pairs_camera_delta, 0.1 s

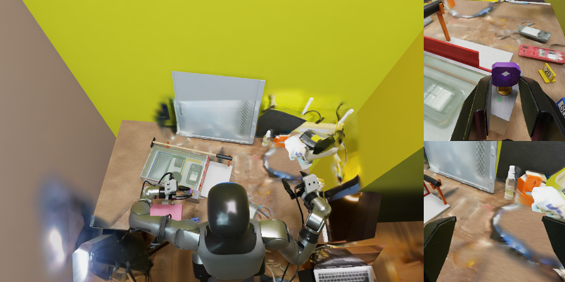R 326 146 1021, -38 -60 70, 92 -34 22, 82. L -99 224 1099, 95 6 31, 12 84 -52, 25. Camera 1156, -2 -50 -87

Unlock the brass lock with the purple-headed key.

R: position x=+0 y=+0 z=+0 | L: position x=+1 y=+3 z=-2 rotation rx=-0.1 ry=-5.5 rz=-8.9 grip=-25
